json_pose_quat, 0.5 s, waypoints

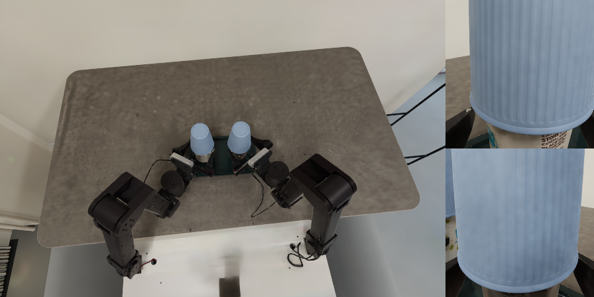R 357 -91 92, 83 56 -7, 56 -83 0, 87. L 361 44 84, 84 -54 -9, -54 -84 0, 87. Camera 28 -10 867, 38 -2 -92, -10 -100 -1
{"right": {"position": [0.357, -0.091, 0.092], "rotation": [0.199, -0.699, -0.214, -0.653], "gripper": 0.087}, "left": {"position": [0.361, 0.044, 0.084], "rotation": [0.192, 0.709, -0.208, 0.646], "gripper": 0.087}}

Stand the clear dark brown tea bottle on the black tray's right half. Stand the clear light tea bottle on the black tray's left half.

{"right": {"position": [0.319, -0.118, 0.075], "rotation": [0.189, -0.727, -0.217, -0.624], "gripper": 0.088}, "left": {"position": [0.323, 0.069, 0.074], "rotation": [0.184, 0.727, -0.211, 0.627], "gripper": 0.088}}
